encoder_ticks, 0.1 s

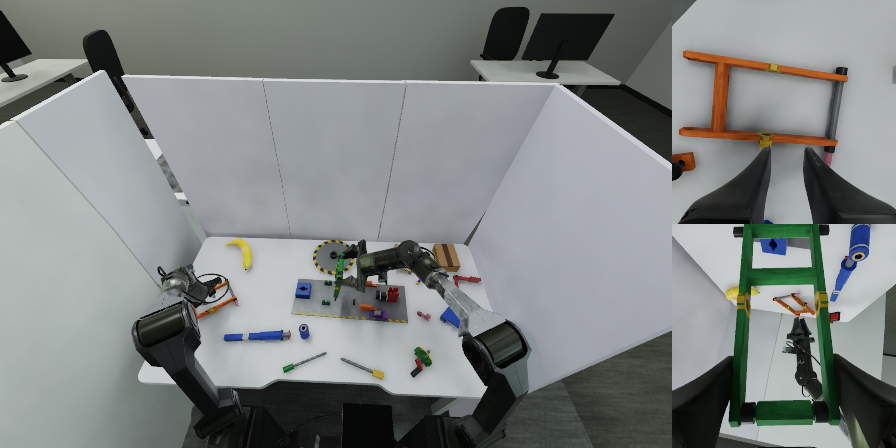R joints 28 105 -87 57 54 87, 348 32 274, 12 82 -55, -98 3 -18, 74. L joints 33 104 -64 -11 41 -4, 334 487 85, 24 5 -97, 68 -72 13, 25. Camera -95 19 944, 68 4 -73, 5 -100 0
2364,3246,1059,2692,2657,3037,74,2424,3229,1321,1928,2509,2007,25

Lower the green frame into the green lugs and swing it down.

2383,3445,825,2618,2720,3178,62,2489,3259,1293,2019,2484,2080,26
